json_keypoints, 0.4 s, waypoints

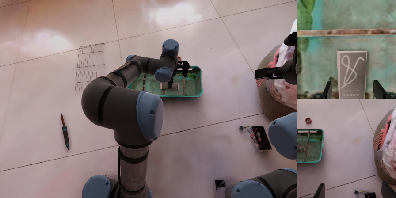R 369 -338 429, 47 1 -88, -2 -100 -2, 88. L 598 -7 41, -1 0 -100, -100 5 1, 67. Camera 10 3 962, 46 11 -88, 4 -99 -11
{"right": {"points": [312.9, -339.5, 534.7, 370.3, -284.5, 430.0, 368.6, -392.0, 427.7]}, "left": {"points": [598.8, -7.0, 161.2, 554.9, -4.8, 41.4, 641.4, -9.0, 41.0]}}

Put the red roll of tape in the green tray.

{"left": {"points": [598.4, -6.9, 195.0, 554.9, -4.8, 75.1, 641.2, -8.9, 74.8]}}
